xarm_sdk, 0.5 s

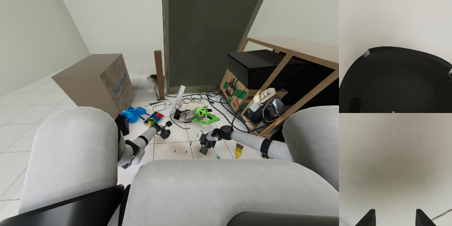R 386 -206 87, 0 0 -100, 55 84 0, 27. L 528 93 24, 25 -34 -91, -79 -61 1, 65. Base. Camera 63 58 771, 70 0 -71, 0 -100 0
right.set_servo_cartesian([386.0, -206.0, 87.4, 179.9, 0.2, 146.7])
right.set_gripper_position(255)
left.set_servo_cartesian([528.1, 93.3, 23.5, 179.6, -24.8, -52.3])
left.set_gripper_position(617)
base.move(0.0, 0.0, 0.0)

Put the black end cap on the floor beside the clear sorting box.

right.set_servo_cartesian([386.1, -205.9, 87.5, 179.9, 0.2, 146.7])
right.set_gripper_position(248)
left.set_servo_cartesian([529.7, 89.2, 18.1, 179.4, -25.2, -52.5])
left.set_gripper_position(850)
base.move(0.0, -0.1, 0.0)
